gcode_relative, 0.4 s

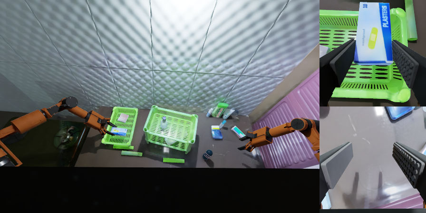R 366 -494 131, 10 23 -97, 90 -44 -1, 56. L 460 302 111, -4 -56 -83, -100 7 0, 47. Base. Camera 57 0 944, 59 0 -81, 1 -100 0

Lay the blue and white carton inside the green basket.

T1 G91 G1 X35.8 Y-42.2 Z-21.0 A-0.2 B0.1 C-11.2 S54.8
T2 G91 G1 X0.0 Y0.0 Z0.0 A0.0 B0.0 C0.0 S44.3
